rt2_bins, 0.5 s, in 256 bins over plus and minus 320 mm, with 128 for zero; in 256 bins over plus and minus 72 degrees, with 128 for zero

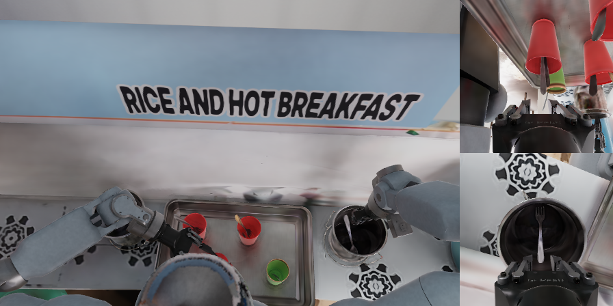R 362 -394 159, 11 3 -99, -28 96 0, 31. L 223 29 184, -28 -79 -54, 95 -32 -2, 30. Camera -30 -46 1232, 49 3 -87, 4 -100 -1

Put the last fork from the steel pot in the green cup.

0 135 130 96 128 128 129 177 129 150 156 128 128 128 178
